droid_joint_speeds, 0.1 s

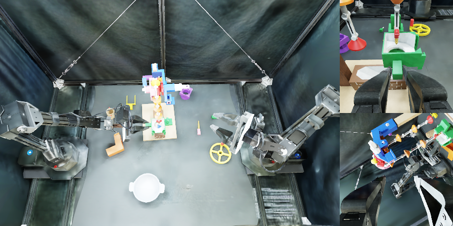R joints 37 -38 37 -75 78 -158, 32 -177 371, 61 75 -26, -48 9 -87, 42. L joints 29 -3 59 35 -44 -20, 116 77 136, 7 -96 -28, -100 -7 1, 15. Camera -251 -6 1043, 43 -2 -90, -2 -100 2

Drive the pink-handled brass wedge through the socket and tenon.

[0.00, 0.00, 0.00, 0.00, 0.00, 0.00, 0.29, -0.02, -0.33, -0.09, 0.25, 0.35, -0.37, 1.00]
